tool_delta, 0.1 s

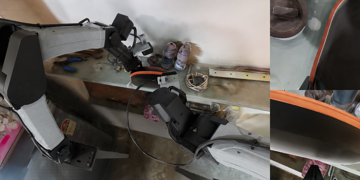R 49 454 214, -11 58 81, 99 0 13, 0. L -35 502 358, 48 88 3, 36 -16 -92, 5. Camera 554, -10 89 44, 99 11 0

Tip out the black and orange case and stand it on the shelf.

R509504506500496498500 L526508513496522505495
